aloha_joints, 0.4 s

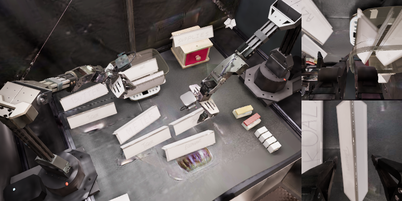R joints -1 9 34 0 28 -2, 7 -75 37, -1 34 -94, 100 3 0, 63. L joints 44 0 40 -64 33 95, 202 106 119, -5 -71 -70, 100 -7 -1, 3. Camera -388 331 928, 50 -26 -82, -46 -89 0
[0.769, -0.005, 0.691, -1.115, 0.572, 1.663, 0.05, -0.011, 0.155, 0.593, 0.004, 0.485, -0.033, 0.99]

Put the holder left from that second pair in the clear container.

[0.769, -0.005, 0.691, -1.115, 0.572, 1.663, 0.00, -0.013, 0.195, 0.609, 0.012, 0.427, -0.044, 1.00]
